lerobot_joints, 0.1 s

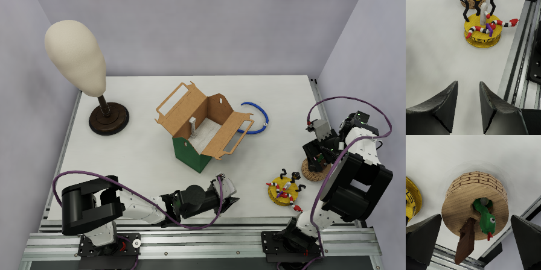R joints -33 93 66 -55 -18 -61, 267 -443 83, 28 19 -94, 50 -86 -2, 96. L joints -75 94 32 50 -7 -1, 135 -113 108, 37 -90 -21, -93 -38 -1, 30. Camera -154 3 952, 53 -1 -85, -1 -100 1
{"right_j1.pos": -32.6, "right_j2.pos": 92.9, "right_j3.pos": 65.9, "right_j4.pos": -54.9, "right_j5.pos": -18.0, "right_j6.pos": -60.5, "right_grip.pos": 99, "left_j1.pos": -74.8, "left_j2.pos": 94.0, "left_j3.pos": 32.2, "left_j4.pos": 49.7, "left_j5.pos": -6.9, "left_j6.pos": -1.2, "left_grip.pos": 31}

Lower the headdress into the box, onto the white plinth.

{"right_j1.pos": -32.4, "right_j2.pos": 92.5, "right_j3.pos": 66.8, "right_j4.pos": -56.0, "right_j5.pos": -17.9, "right_j6.pos": -60.4, "right_grip.pos": 100, "left_j1.pos": -74.8, "left_j2.pos": 94.0, "left_j3.pos": 32.2, "left_j4.pos": 49.7, "left_j5.pos": -6.9, "left_j6.pos": -1.2, "left_grip.pos": 31}
